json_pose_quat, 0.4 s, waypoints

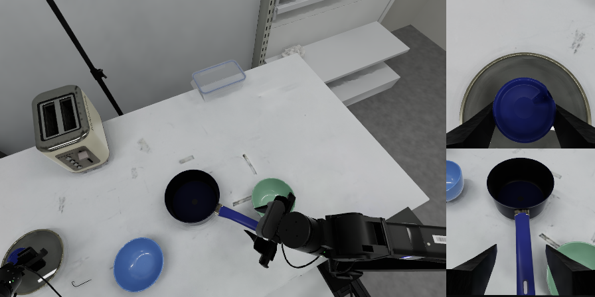R 191 -109 150, 58 41 -70, 57 -82 -1, 59. L 378 459 79, 61 12 -78, 20 -98 1, 52. Camera 118 16 763, 42 -21 -88, -45 -90 0
{"right": {"position": [0.191, -0.109, 0.150], "rotation": [0.119, -0.881, -0.272, -0.368], "gripper": 0.059}, "left": {"position": [0.378, 0.459, 0.079], "rotation": [0.028, -0.939, -0.097, -0.328], "gripper": 0.052}}

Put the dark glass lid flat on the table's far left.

{"right": {"position": [0.195, -0.112, 0.156], "rotation": [0.115, -0.877, -0.266, -0.385], "gripper": 0.060}, "left": {"position": [0.379, 0.464, 0.040], "rotation": [0.031, -0.938, -0.091, -0.333], "gripper": 0.084}}
